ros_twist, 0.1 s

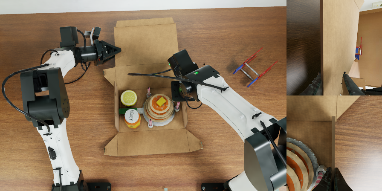R 329 -104 86, 26 0 -97, 6 -100 2, 2. L 512 141 75, 29 -90 -32, -10 -36 93, 23. Camera 17 12 867, 36 3 -93, 0 -100 -3

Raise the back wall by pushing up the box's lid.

right_twist: {linear: {x: 0.000, y: 0.000, z: 0.000}, angular: {x: 0.00, y: 0.00, z: 0.00}}
right_gripper: {position: 0.000}
left_twist: {linear: {x: -0.095, y: -0.020, z: 0.061}, angular: {x: 0.16, y: -0.61, z: -0.31}}
left_gripper: {position: 0.022}
